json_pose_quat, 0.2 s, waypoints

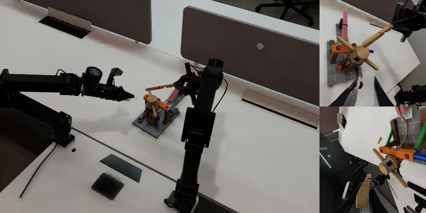R 333 -76 249, 4 86 -50, -37 -45 -81, 11. L 206 70 220, 62 -66 -43, -35 -71 61, 24. Camera -491 -472 1125, 58 33 -74, 50 -86 0
{"right": {"position": [0.333, -0.076, 0.249], "rotation": [0.493, -0.849, 0.176, 0.076], "gripper": 0.011}, "left": {"position": [0.206, 0.070, 0.220], "rotation": [0.376, 0.843, -0.038, 0.382], "gripper": 0.024}}

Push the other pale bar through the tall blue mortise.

{"right": {"position": [0.247, -0.039, 0.195], "rotation": [0.635, -0.772, 0.007, 0.002], "gripper": 0.000}, "left": {"position": [0.176, 0.085, 0.207], "rotation": [0.257, 0.805, -0.407, 0.345]}}
